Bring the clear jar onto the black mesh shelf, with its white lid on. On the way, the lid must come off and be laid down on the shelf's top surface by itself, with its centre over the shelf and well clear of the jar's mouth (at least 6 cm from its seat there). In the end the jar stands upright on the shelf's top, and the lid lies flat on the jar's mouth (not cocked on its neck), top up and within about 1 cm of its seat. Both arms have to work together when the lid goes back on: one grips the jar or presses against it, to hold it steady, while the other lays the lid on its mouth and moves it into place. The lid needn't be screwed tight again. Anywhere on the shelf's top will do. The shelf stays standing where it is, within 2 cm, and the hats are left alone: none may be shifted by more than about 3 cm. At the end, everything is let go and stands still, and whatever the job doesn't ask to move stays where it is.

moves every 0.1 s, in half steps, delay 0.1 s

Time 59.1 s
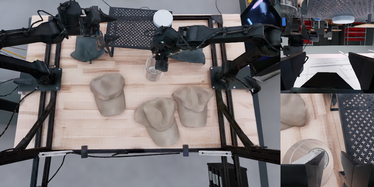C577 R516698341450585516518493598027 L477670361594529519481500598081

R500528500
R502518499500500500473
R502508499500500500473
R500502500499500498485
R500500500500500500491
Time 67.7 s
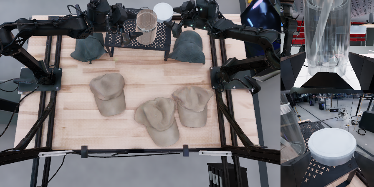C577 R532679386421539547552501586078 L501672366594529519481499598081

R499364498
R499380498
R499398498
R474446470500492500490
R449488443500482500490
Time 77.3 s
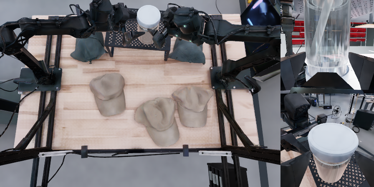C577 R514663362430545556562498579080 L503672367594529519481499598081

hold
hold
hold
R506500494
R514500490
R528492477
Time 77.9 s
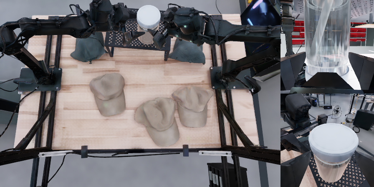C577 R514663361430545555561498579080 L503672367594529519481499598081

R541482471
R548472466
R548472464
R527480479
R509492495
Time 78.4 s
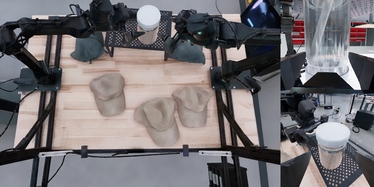C577 R523658354430545555561498579080 L503672367594529519481499598081

R501498504
hold
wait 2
L482500495
L464498492
L438486488
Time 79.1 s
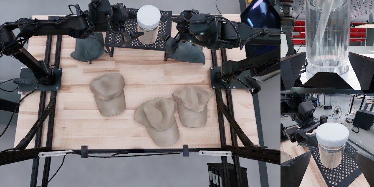C577 R524657353430545556561498579080 L501672366594529519481499598081

L420474485
L426476485
L442482489
L469490493
L489496497
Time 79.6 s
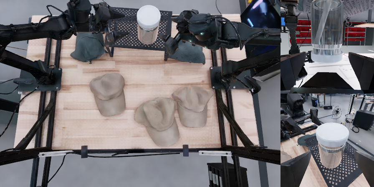C577 R524657353430545556561498579080 L485667363594529519480500598081

hold
hold
hold
hold
hold
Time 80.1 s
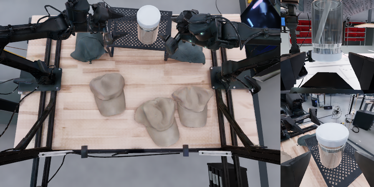C577 R524657353430544556561498579080 L484667363594529519480500598081

hold
hold
hold
hold
hold
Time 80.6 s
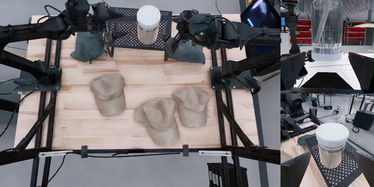C577 R524657353430544556561498579080 L484667363594529519480500598081

hold
hold
hold
hold
hold
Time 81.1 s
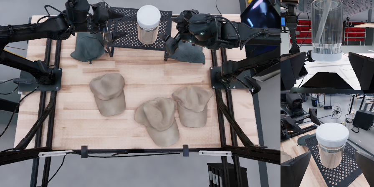C577 R524657353430544556561498579080 L484667363594529519480500598081

done
